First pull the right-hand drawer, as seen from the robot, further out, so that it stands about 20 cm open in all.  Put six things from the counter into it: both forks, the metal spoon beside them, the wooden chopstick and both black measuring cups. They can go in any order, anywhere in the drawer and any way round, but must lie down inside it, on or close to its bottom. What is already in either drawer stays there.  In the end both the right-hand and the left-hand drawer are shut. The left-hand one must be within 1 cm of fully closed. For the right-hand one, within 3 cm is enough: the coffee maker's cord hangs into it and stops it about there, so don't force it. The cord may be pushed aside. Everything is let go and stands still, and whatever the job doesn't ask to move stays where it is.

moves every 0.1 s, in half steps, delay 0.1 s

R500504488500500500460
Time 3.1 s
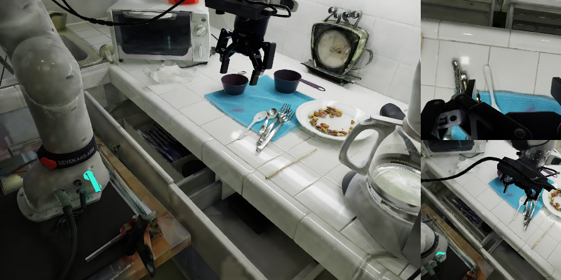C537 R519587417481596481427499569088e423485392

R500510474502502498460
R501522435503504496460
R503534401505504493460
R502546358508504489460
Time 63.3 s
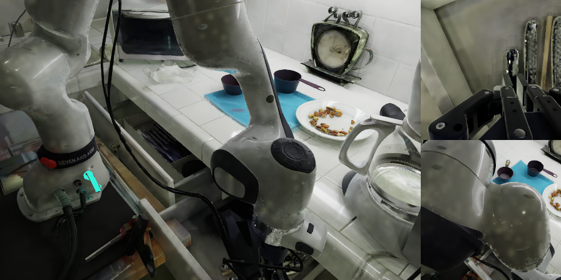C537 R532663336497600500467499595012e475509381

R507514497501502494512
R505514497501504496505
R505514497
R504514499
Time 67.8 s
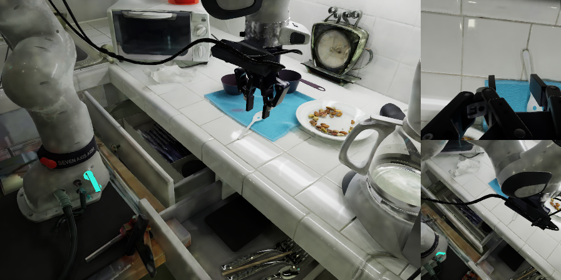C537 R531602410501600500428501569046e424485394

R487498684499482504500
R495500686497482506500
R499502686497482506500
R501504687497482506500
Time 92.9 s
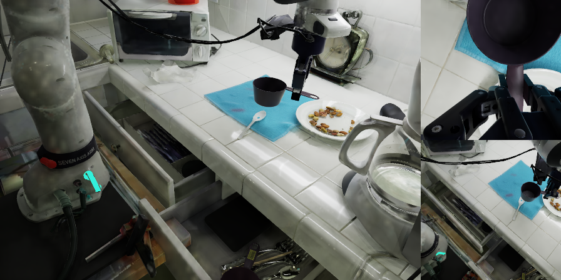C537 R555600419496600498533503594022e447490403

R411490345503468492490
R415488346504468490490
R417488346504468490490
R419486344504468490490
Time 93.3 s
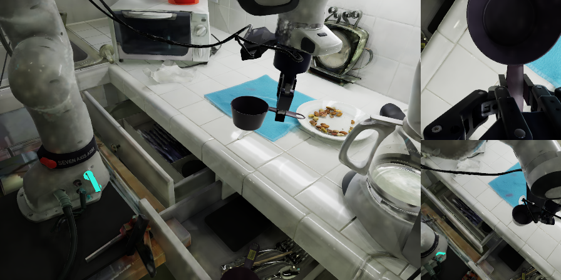C537 R540600394496600499517501599022e433486393

R421486343502468490490
R426484341502468490490
R430486348502470490490
R437488355500472490490
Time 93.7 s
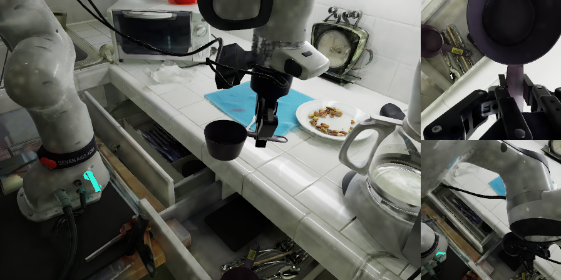C537 R525599369496600501500499600022e421485387

R453512380499476492490
R468534403497482491490
R491564436497488491490
R505586458495494493490
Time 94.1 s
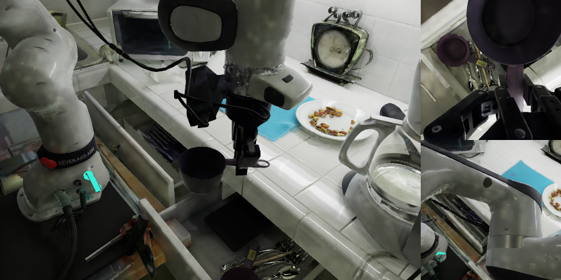C537 R516603356497600502490497599022e415485384

R515608470495498495490
R522624475494500497490
R528636478494502497490
R530644477494504497490
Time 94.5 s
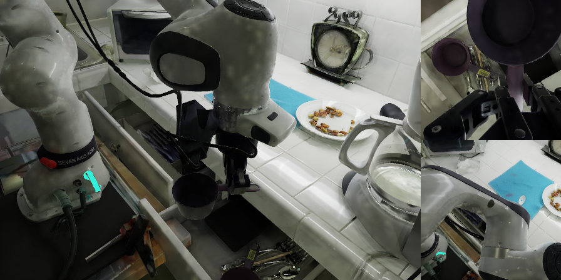C537 R514618354499600503487497599022e423486384

R533646473492504497490
R534646469492502499490
R539632472490502498490
R544620477490500500490
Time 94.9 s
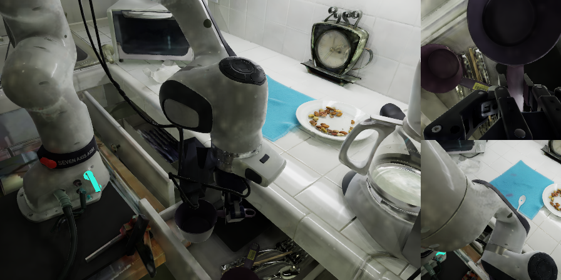C537 R514639355499600504488496599022e443489389

R547600475490500498490
R545584473492502497490
R542564471494502497490
R537552472495502495490
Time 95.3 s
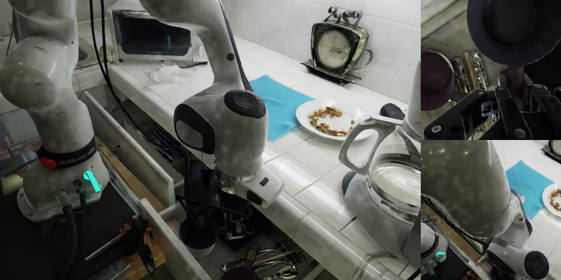C537 R515653356498600502487498599022e459496392

R531536475497504495490
R528526478497504495490
R526518480496504497517
R525514484497502495517
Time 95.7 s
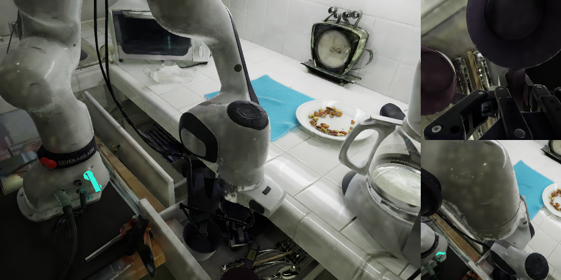C537 R516657355498600501487499599022e464498392

R525514484497502495518
R525512484497502495511
R527510482497504495500
R527508482497504495500
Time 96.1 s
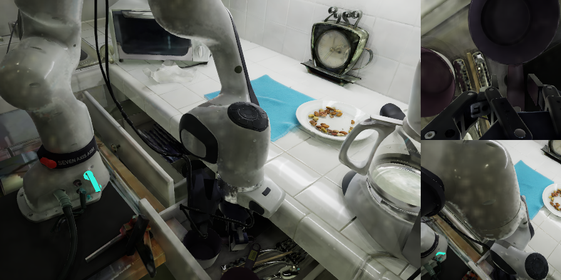C537 R516657355497600501487498599040e464499392

R527508482497504495500
R527508482497504495500
R527508482497504495500
R527508482497504495500
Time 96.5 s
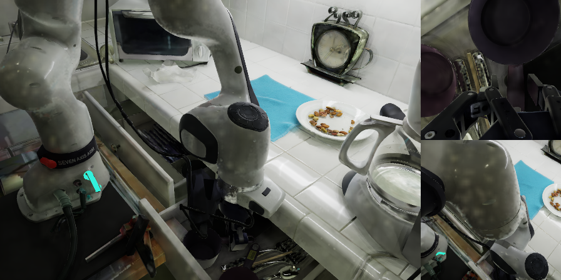C537 R516657355497600501487499599040e465499392

R525508484497504495500
R518508489
R511506494
R507502497
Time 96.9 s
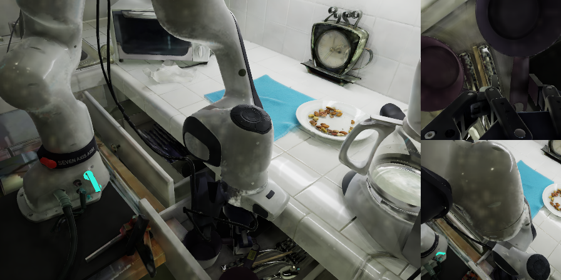C537 R519658353499600500488500599040e466500392

R504500499
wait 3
R500486502
R495472503
R487432502502498498500
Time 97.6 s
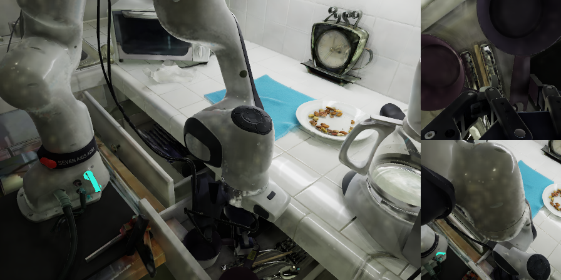C537 R519658353499600500488500599040e465499392

R478394500
R456356484504494499460
R438334473507490497460
R416346447511490496462
